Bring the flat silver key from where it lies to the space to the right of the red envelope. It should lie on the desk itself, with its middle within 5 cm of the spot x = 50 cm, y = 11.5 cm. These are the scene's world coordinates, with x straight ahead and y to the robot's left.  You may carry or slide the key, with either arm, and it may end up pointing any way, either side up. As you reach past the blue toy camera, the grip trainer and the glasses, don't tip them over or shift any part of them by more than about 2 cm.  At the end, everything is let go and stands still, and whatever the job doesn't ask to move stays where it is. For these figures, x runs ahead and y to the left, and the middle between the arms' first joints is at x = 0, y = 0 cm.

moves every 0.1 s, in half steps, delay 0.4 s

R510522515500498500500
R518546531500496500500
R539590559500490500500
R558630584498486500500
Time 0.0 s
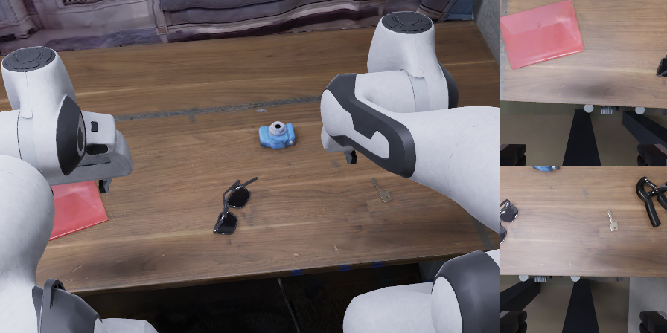C551 R555713431501600499599499513078e568626317 L427715412501600498599499516078e444626300

R572658600494482497460
R579674609492482497460
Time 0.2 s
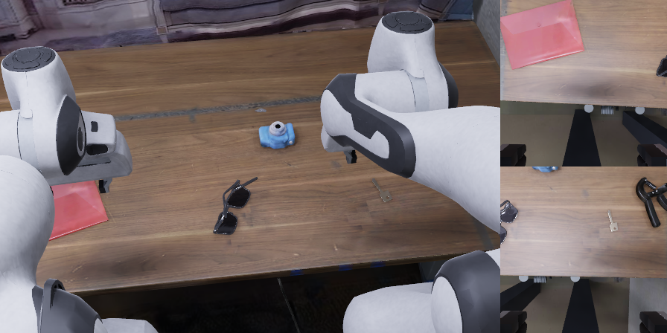C551 R555713431501600500599499513078e568626318 L427715412501600498599499516078e444626300

R576678611492480497476
R572680614492480497500
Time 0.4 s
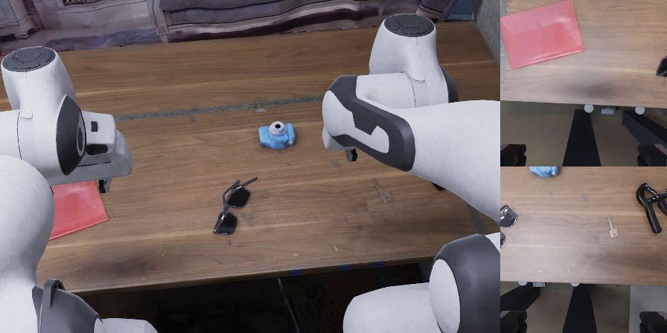C551 R557717435500600502599500515078e568624323 L427715412501600498599499516078e444626300

R563686605494480497512
R554694598494480497500
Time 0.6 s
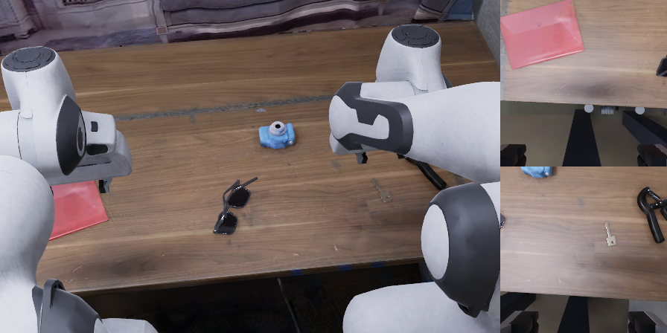C551 R561727442499600503598501518051e567621335 L427715412501600498599499516078e444626300

R541688576496482499500
R531678556496484499500
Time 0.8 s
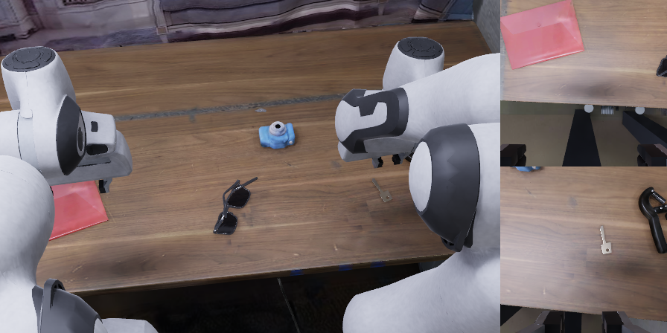C551 R566738448499600503598500522032e566620351 L427715412501600498599499516078e444626300

R517648539496486499500
R509618527498490502500
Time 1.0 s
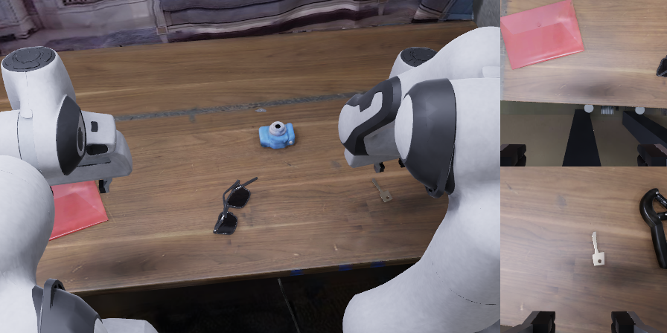C551 R572753456500600502596500528036e565623371 L427715412501600498599499516078e444626300

R503576521500492502500
R502542516
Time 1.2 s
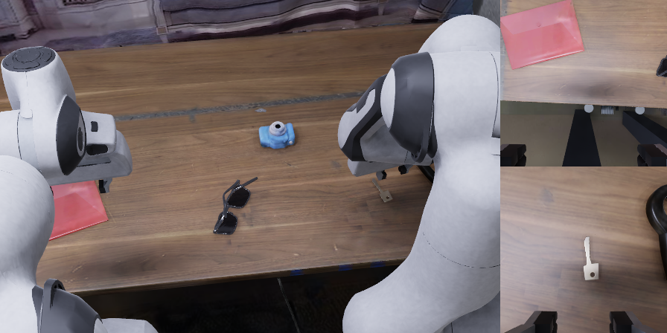C551 R575766460500600501595499531036e565628385 L427715412501600498599499516078e444626300

R502520512
R501510508
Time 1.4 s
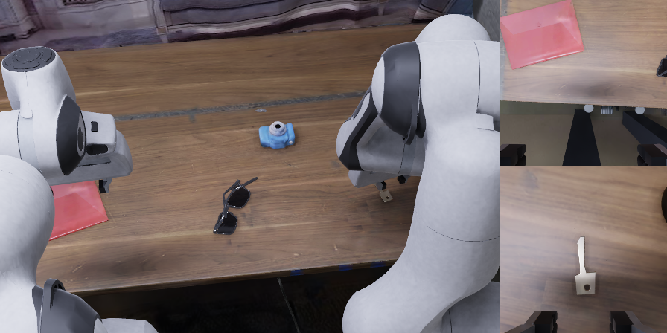C551 R575773461501600500594499534036e565632392 L427715412501600498599499516078e444626300

R501508506
R502508502
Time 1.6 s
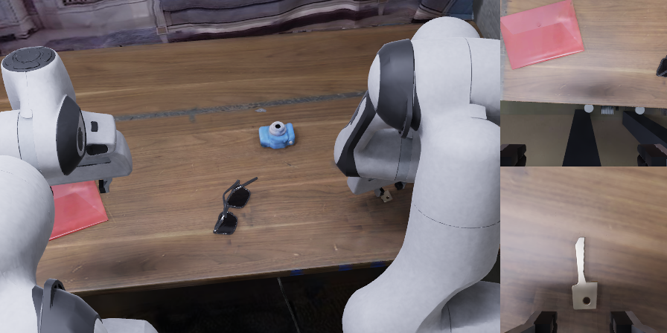C551 R575779462501600500594499535036e565636397 L427715412501600498599499516078e444626300

R502510502
R502508500
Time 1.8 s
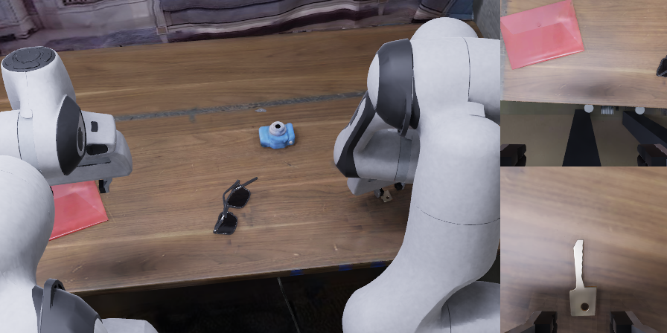C551 R576780463501600500593499536036e565637398 L427715412501600498599499516078e444626300

R500508502
R500506502
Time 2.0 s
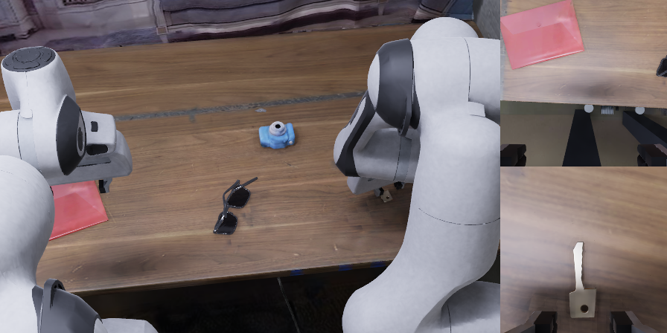C551 R575780463501600500593499536036e565637398 L427715412501600498599499516078e444626300

hold
hold
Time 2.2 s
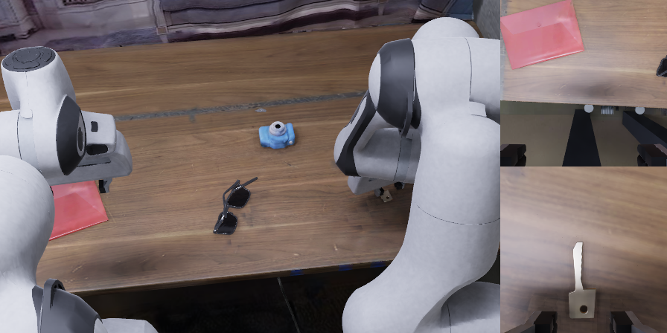C551 R576780463500600500593500536036e565637399 L427715412501600498599499516078e444626300

hold
hold
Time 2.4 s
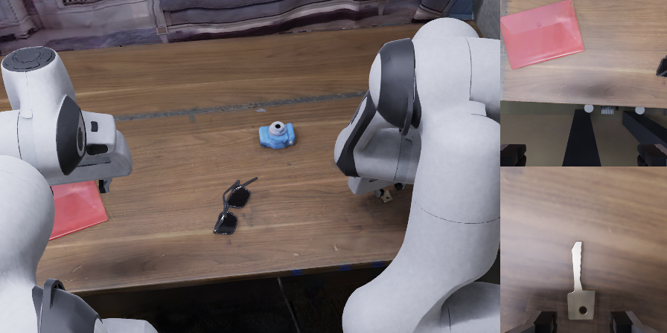C551 R576781464500600500593500536036e565637399 L427715412501600498599499516078e444626300

hold
hold
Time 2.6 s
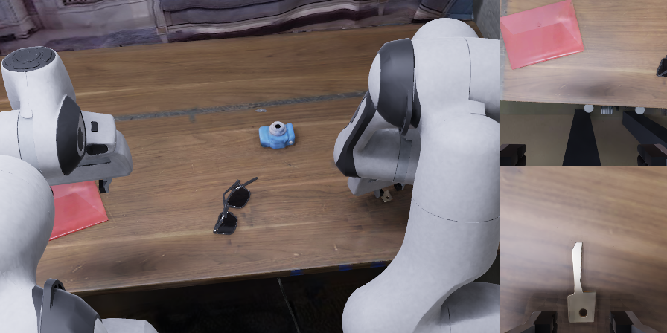C551 R576781464500600500593500536036e565638400 L427715412501600498599499516078e444626300

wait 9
R498502498
R498506498
R498512498
R498518500
R498520500
R498522500
R498522500
R498520502
R498520504
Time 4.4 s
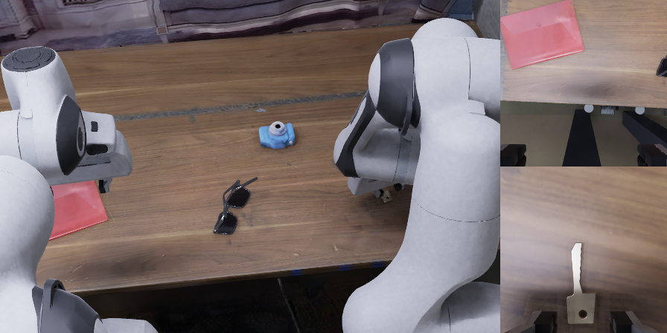C551 R576781464500600500593500536036e565638400 L427715412501600498599499516078e444626300

R498518504
R497518506
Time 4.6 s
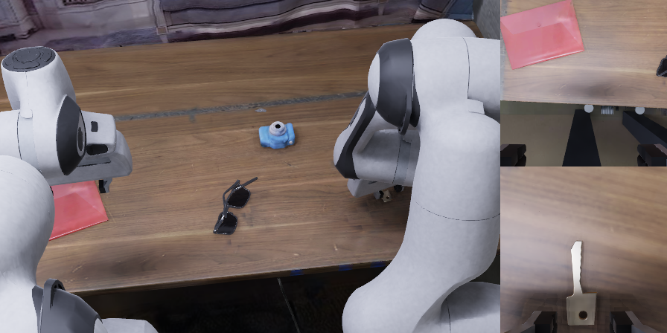C551 R576782463500600500593500536036e565639401 L427715412501600498599499516078e444626300

R499518506
R499516506
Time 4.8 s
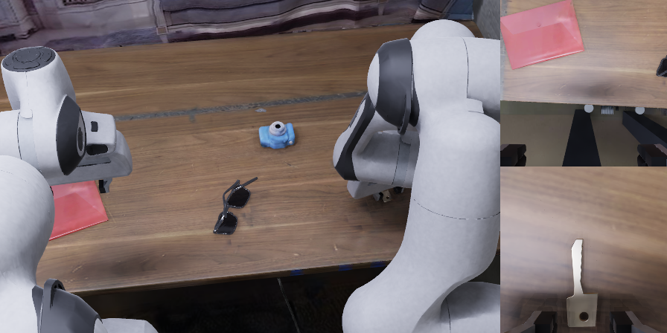C551 R576783463500600500593500536036e565639401 L427715412501600498599499516078e444626300

R499516506
R499516506
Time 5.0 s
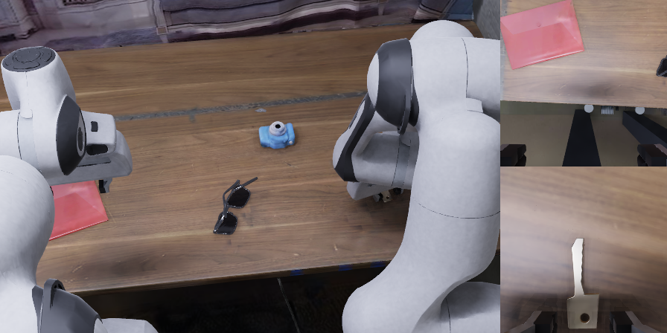C551 R576784463500600500593500536036e565639402 L427715412501600498599499516078e444626300

R499516506
R499514506
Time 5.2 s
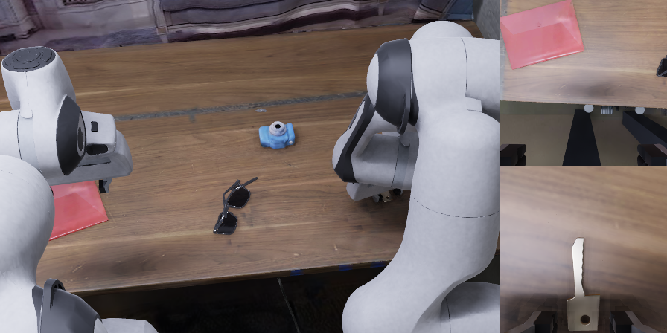C551 R576785463500600500593500536036e565640402 L427715412501600498599499516078e444626300

R497512506
R497512506
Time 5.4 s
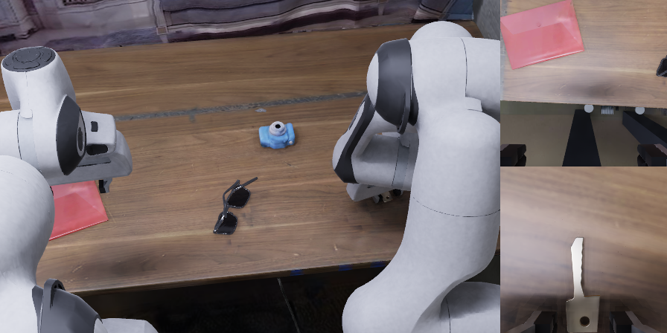C551 R576785463500600500593500536036e566640403 L427715412501600498599499516078e444626300

R497510506
R499508506
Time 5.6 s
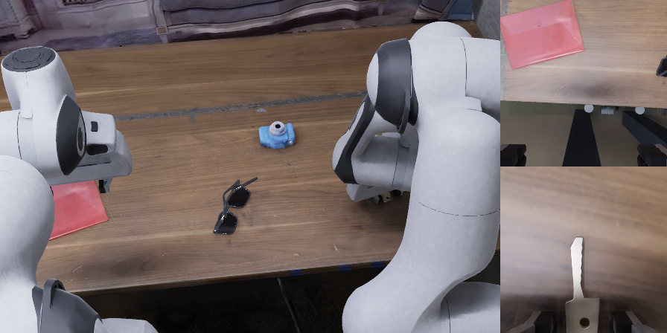C551 R576785463500600500593500536036e566640403 L427715412501600498599499516078e444626300

R500500500
hold
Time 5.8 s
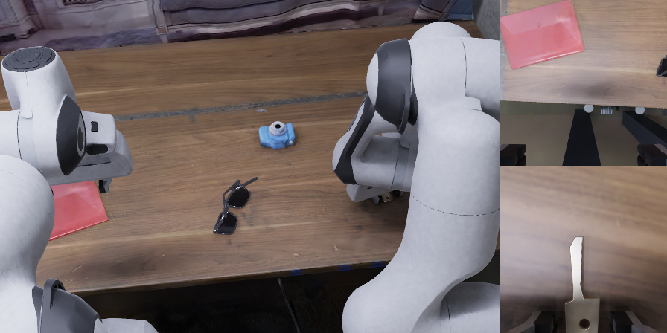C551 R576786463500600500593500536036e566641403 L427715412501600498599499516078e444626300

hold
hold
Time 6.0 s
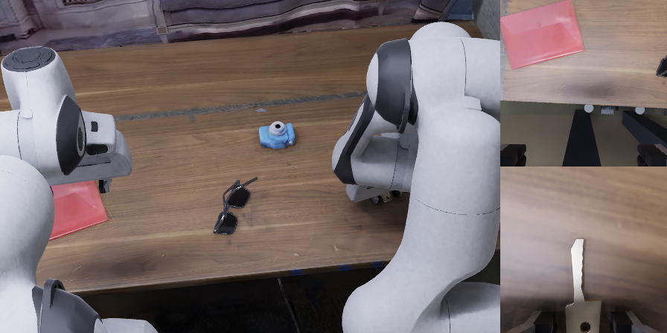C551 R575786463500600500593500536036e566641403 L427715412501600498599499516078e444626300

R500502500
R500504500
R500504500500500500495
R500504500500500500495
R500504500500500500495
R500504498500500500495
R498504500500500500495
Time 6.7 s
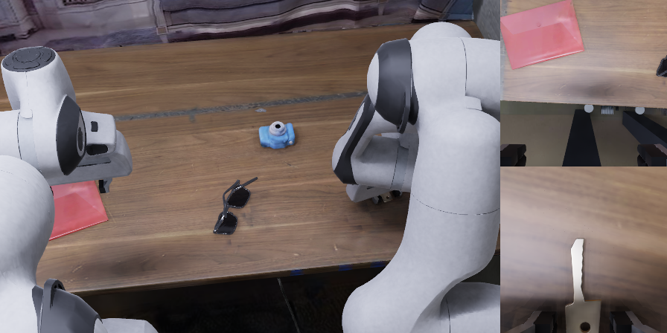C551 R575786463500600500593500536035e566641403 L427715412501600498599499516078e444626300

R499500496500500500495
R501500496500500500495
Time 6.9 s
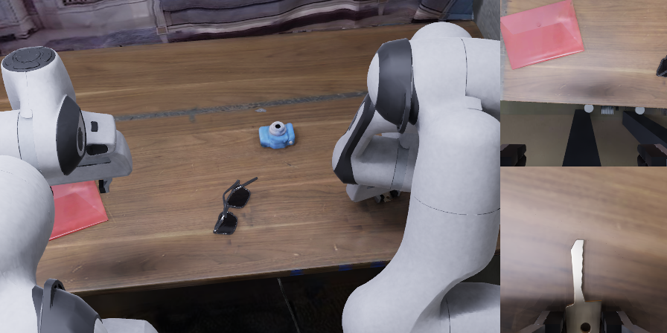C551 R576786463500600501593500536027e566641403 L427715412501600498599499516078e444626300

R501500496500500500495
R501500496500500500509
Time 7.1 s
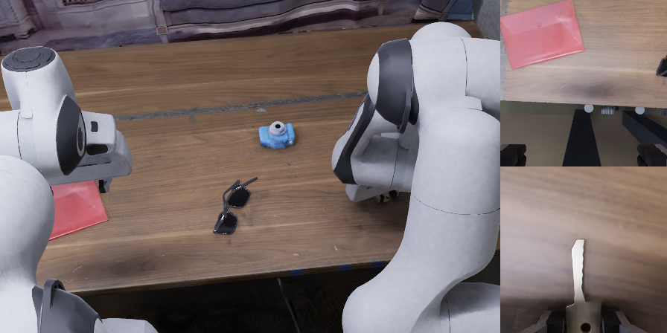C551 R575786463500600501593500536023e566641403 L427715412501600498599499516078e444626300

hold
hold
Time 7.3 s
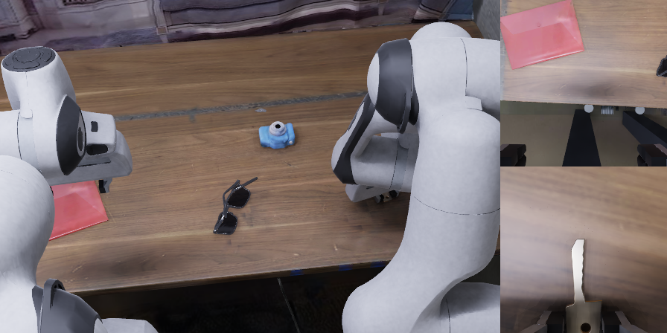C551 R575786463500600501593500536023e566641403 L427715412501600498599499516078e444626300

hold
hold
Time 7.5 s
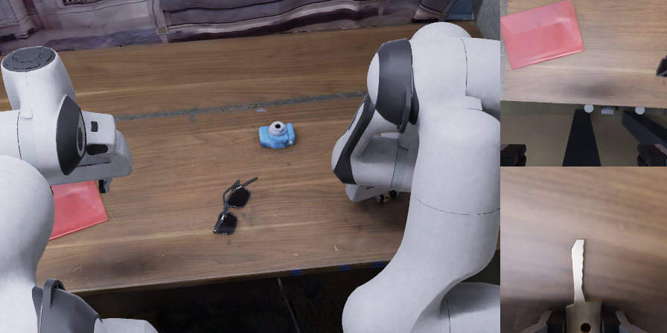C551 R575786463500600501593500536022e566641403 L427715412501600498599499516078e444626300

hold
hold
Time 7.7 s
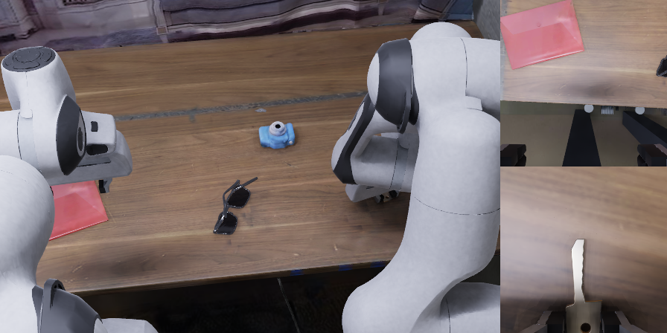C551 R575786463500600501593500536023e566641403 L427715412501600498599499516078e444626300

hold
R501490496
R501480496
R490456503500496500500
R479430509500492500500
R440410529498486500500
R402398542496478499500
R368408554496474498500
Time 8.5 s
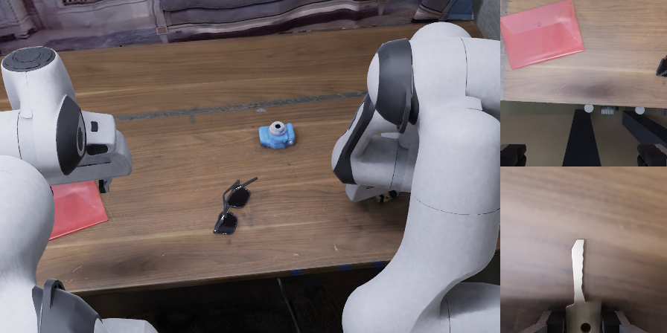C551 R575786464500600501593500536023e566641403 L427715412501600498599499516078e444626300

R351426557494476497500
R344454552495478495500
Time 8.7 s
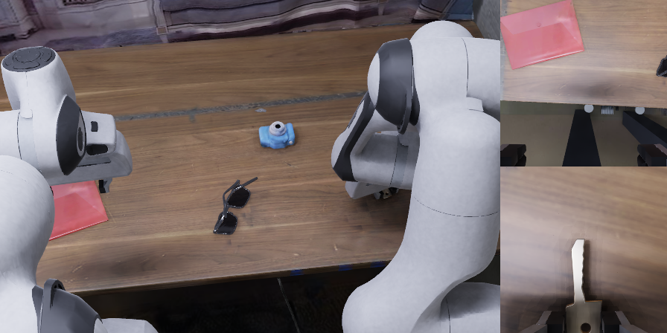C551 R573782466499600502592500538023e565639401 L427715412501600498599499516078e444626300

R346476549493478495500
R347490543493478493500
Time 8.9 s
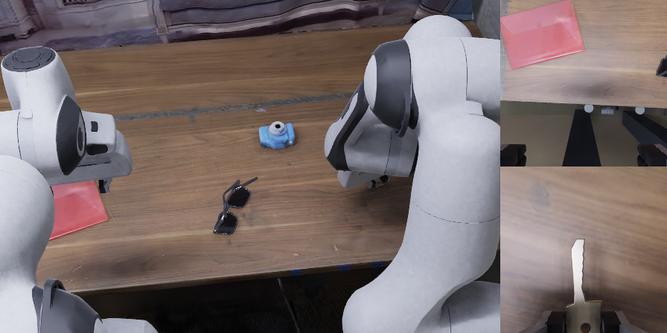C551 R565775471498600503589500545023e562636398 L427715412501600498599499516078e444626300

R347502543493478493500
R346506535495478491500
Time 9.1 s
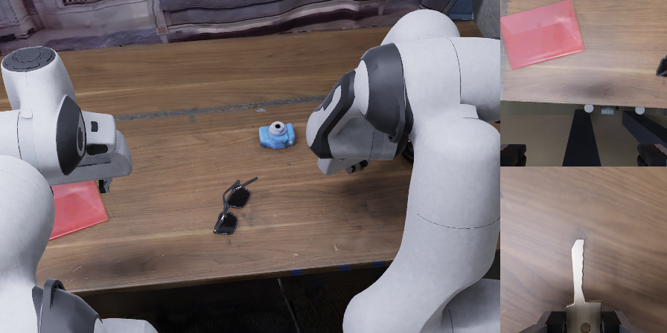C551 R555771474497600503587501550023e559636397 L427715412501600498599499516078e444626300

R343508528495480491500
R341506512495480491500
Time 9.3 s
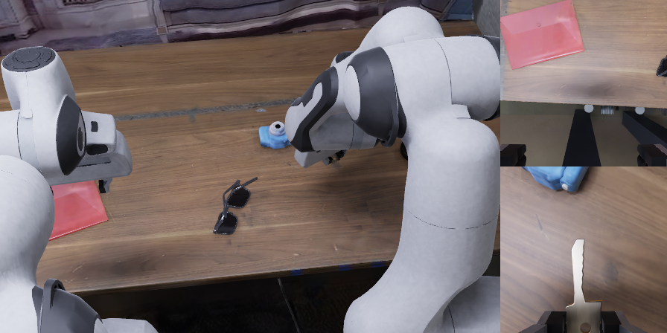C551 R539769479497600503582501557023e555636397 L427715412501600498599499516078e444626300

R341504500495480491500
R343502482495478489500
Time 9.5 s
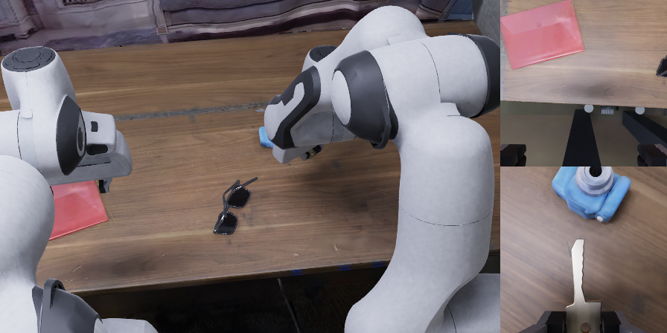C551 R530769481496600503579501561023e552638398 L427715412501600498599499516078e444626300

R347500468497478490500
R353502451497478490500
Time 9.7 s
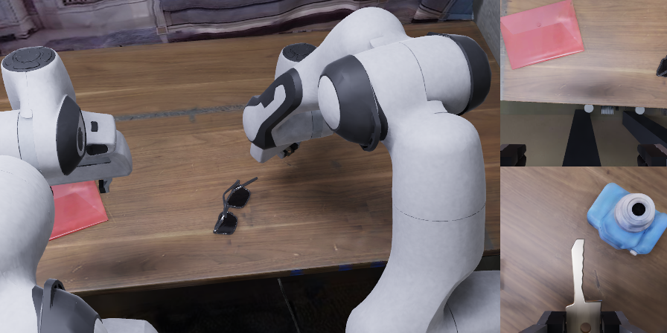C551 R514769482496600502574502567023e546641400 L427715412501600498599499516078e444626300

R359502437499480490500
R369512423499480490500
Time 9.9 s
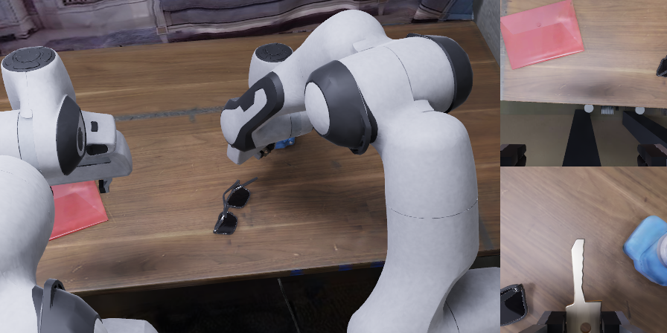C551 R505769482495600502571502571023e543642401 L427715412501600498599499516078e444626300

R376520413500480488500
R396536416500480488500
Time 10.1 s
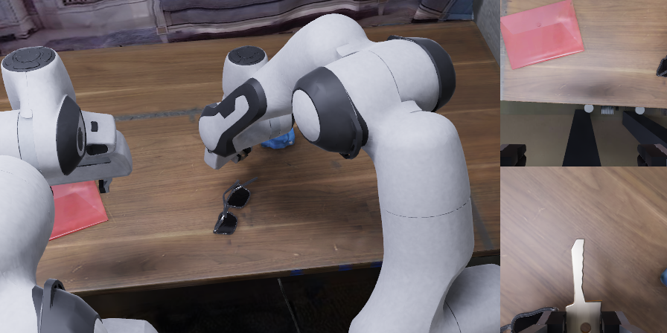C551 R489770478495600501564502577023e538644401 L427715412501600498599499516078e444626300

R411548422501482490500
R444556446501486490500
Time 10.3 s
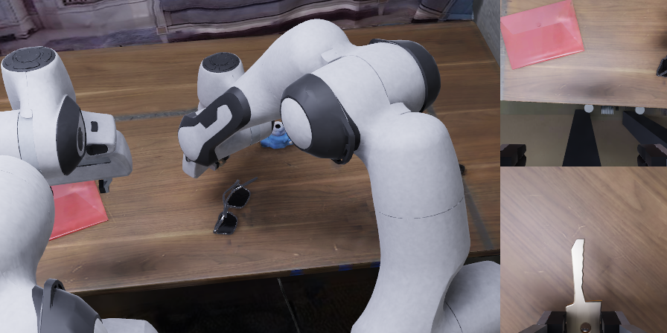C551 R478770472495600500559503580023e534645400 L427715412501600498599499516078e444626300

R468560470503490492500
R487550494505496493500
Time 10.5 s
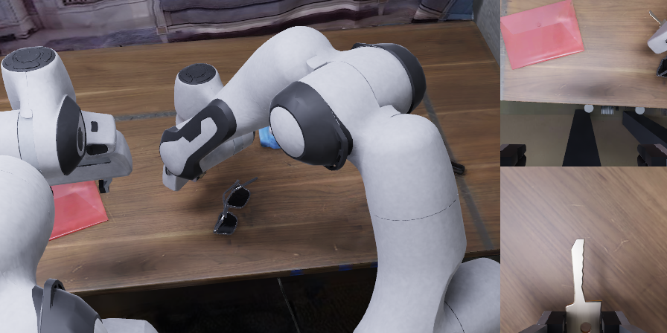C551 R470772466495600500556503583023e531646399 L427715412501600498599499516078e444626300

R497538508507500495500
R498524512507502495500
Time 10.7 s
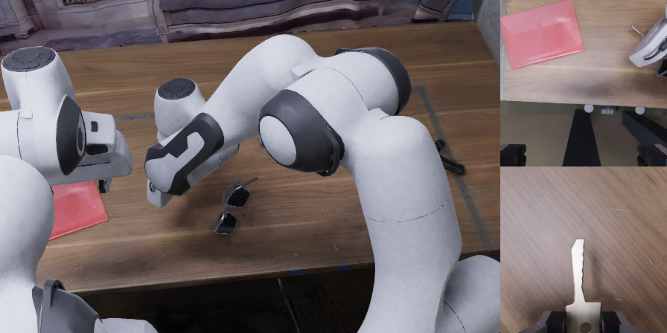C551 R463775459497600498551503586023e527648398 L427715412501600498599499516078e444626300

R500516512507502495500
R501510510507502495500
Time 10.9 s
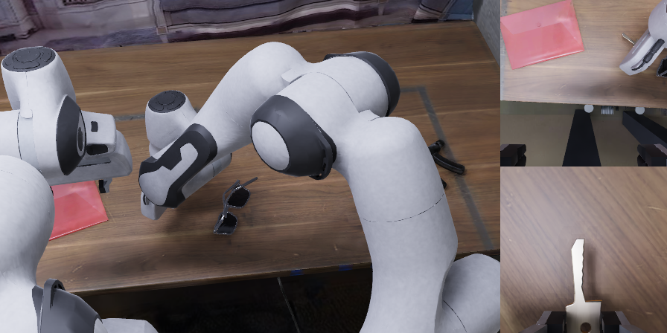C551 R461779456498600497548503588023e525650399 L427715412501600498599499516078e444626300

R501508510507502495500
R501506510507502495500
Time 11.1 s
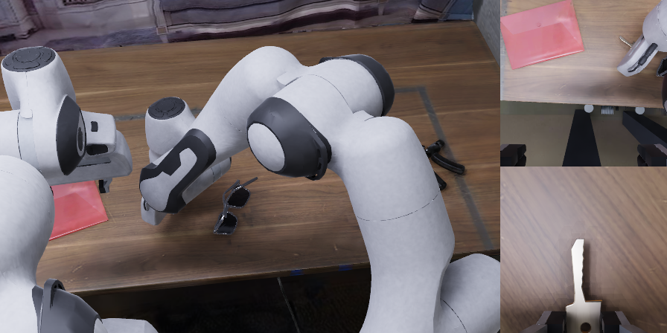C551 R460783456497600497547504588023e524652400 L427715412501600498599499516078e444626300

R503506510507502493500
R503504508507502493500
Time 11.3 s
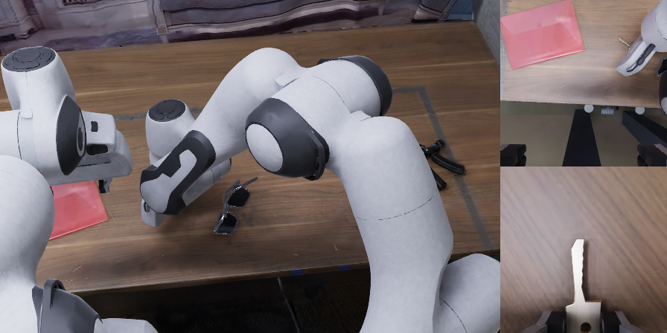C551 R460784456497600497547504588023e523653400 L427715412501600498599499516078e444626300

R503504508507502493500
R501502508507502495500
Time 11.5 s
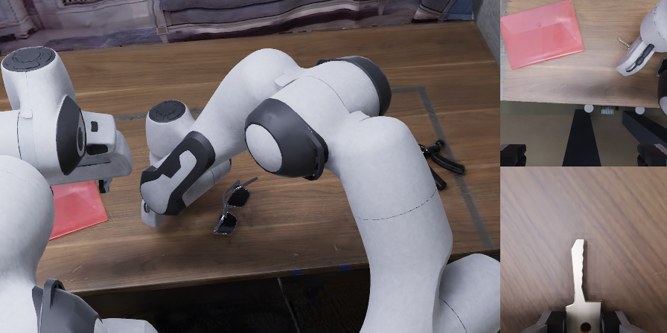C551 R460785456497600497547504588023e523654401 L427715412501600498599499516078e444626300

R501502508507502495500
R501500508507502495500
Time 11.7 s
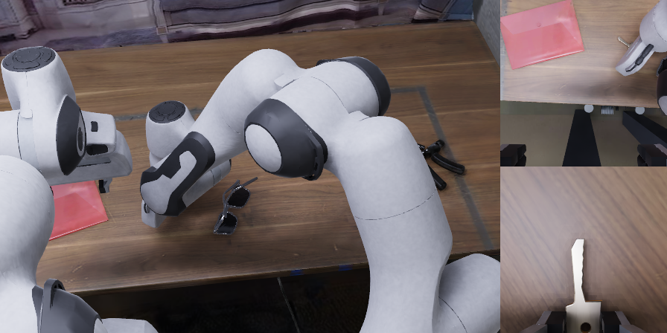C551 R460785456497600497547503588023e523654401 L427715412501600498599499516078e444626300

R501500506505502495500
R501500506505502495500
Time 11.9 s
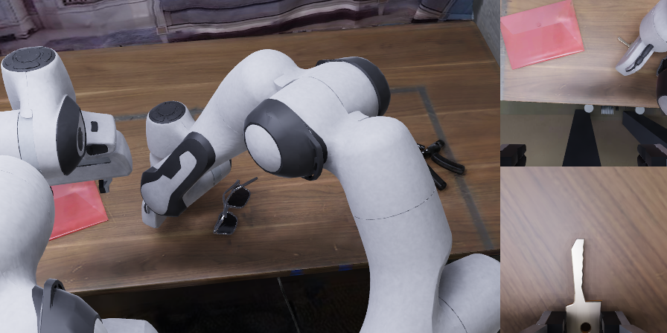C551 R460785456497600498547503588023e523654401 L427715412501600498599499516078e444626300

hold
hold
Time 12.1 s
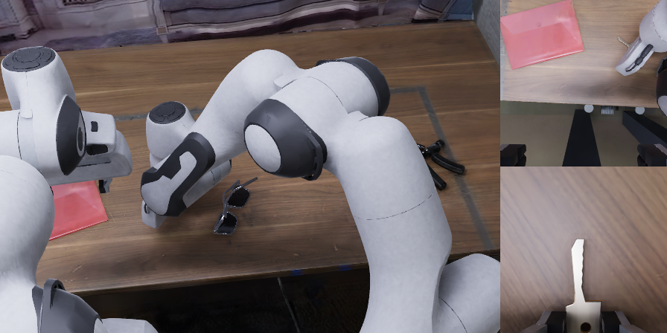C551 R460785456497600498547503588023e523654401 L427715412501600498599499516078e444626300

hold
hold
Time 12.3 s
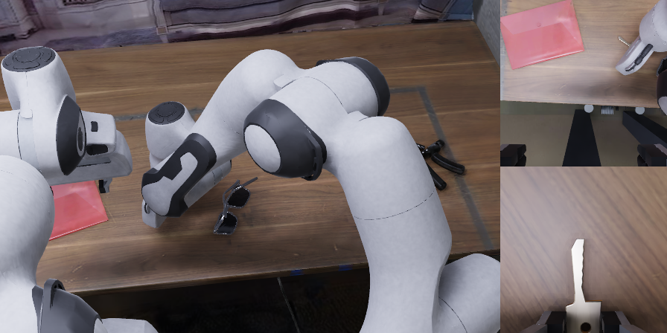C551 R460785457498600499547502588023e523654401 L427715412501600498599499516078e444626300

hold
R502498500498500500515
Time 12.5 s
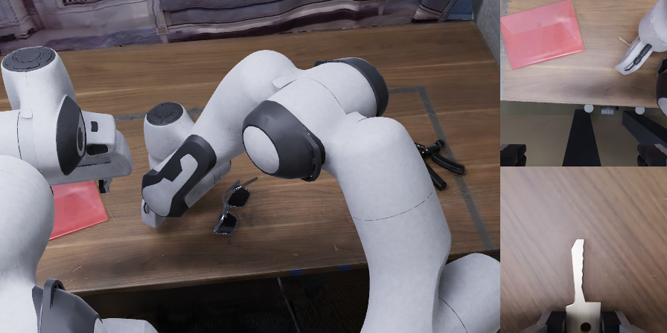C551 R460786457499600500548500588023e522654401 L427715412501600498599499516078e444626300

R502496498498500500515
R502490498498500500509
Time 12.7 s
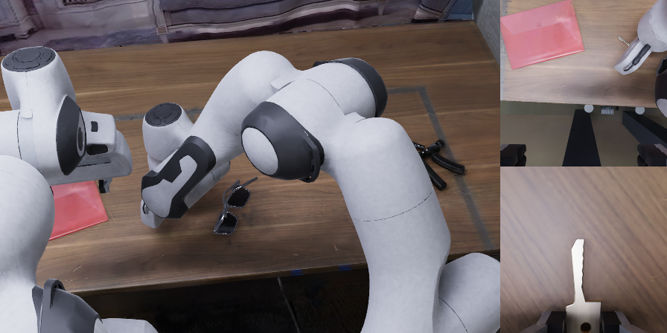C551 R460786457500600501548500588023e522654400 L427715412501600498599499516078e444626300

R502484498
R504466497
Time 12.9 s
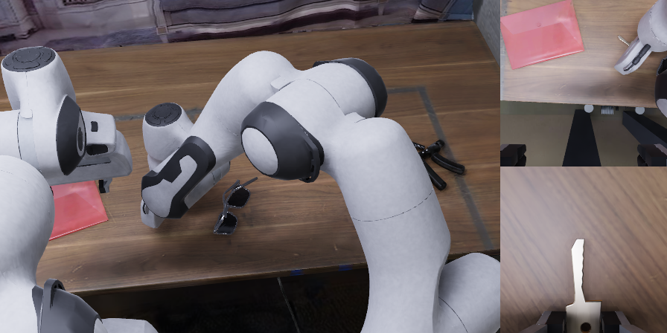C551 R460786457500600501548500588025e522654400 L427715412501600498599499516078e444626300

R507448493
R520426482
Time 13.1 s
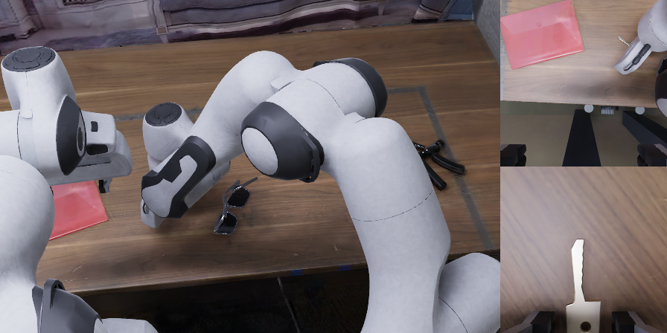C551 R460786457500600501548500588038e522654401 L427715412501600498599499516078e444626300

R534410470
R543414461
